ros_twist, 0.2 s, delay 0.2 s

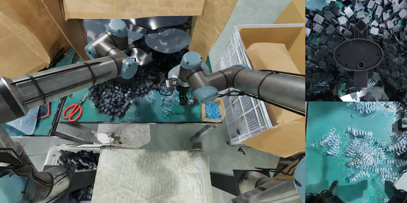R 453 -155 41, 0 0 -100, 99 11 0, 88. L 632 182 85, 13 16 -98, 2 99 17, 87. Camera 102 -32 742, 42 5 -91, 2 -100 -4

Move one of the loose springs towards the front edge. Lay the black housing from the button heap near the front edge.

right_twist: {linear: {x: 0.000, y: 0.000, z: -0.028}, angular: {x: 0.00, y: 0.00, z: 0.00}}
right_gripper: {position: 0.046}
left_twist: {linear: {x: 0.010, y: 0.007, z: -0.033}, angular: {x: -0.01, y: -0.03, z: 0.00}}
left_gripper: {position: 0.044}
